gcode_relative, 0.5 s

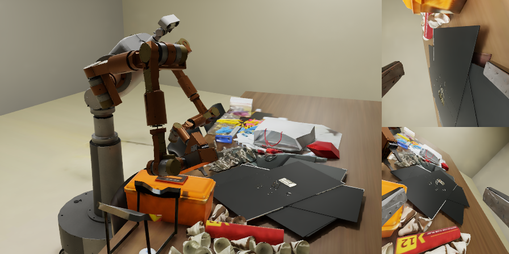R 707 -482 318, 38 90 -24, 82 -21 53, 84. L 604 -134 115, 71 -58 -40, -33 22 -92, 84. Base. Camera 1027 -1718 902, -28 90 -34, 95 30 0

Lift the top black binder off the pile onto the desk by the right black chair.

T1 G91 G1 X7.9 Y13.4 Z-2.1 A1.5 B0.4 C1.7 S83.8
T2 G91 G1 X0.6 Y-9.5 Z-10.5 A0.6 B-0.3 C-0.6 S83.7
